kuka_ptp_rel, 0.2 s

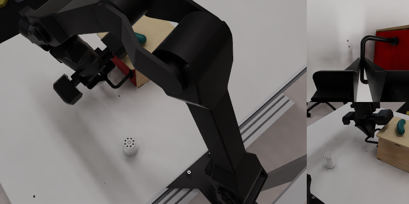R joints 14 120 83 -54 18 13, 384 39 49, 7 -31 -95, 1 -95 31, 7. Camera 52 168 577, 34 -30 -89, -64 -77 1

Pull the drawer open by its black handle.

PTP_REL {A1 2.61, A2 1.14, A3 1.78, A4 -1.52, A5 0.06, A6 2.69}
GRIP(0.0)
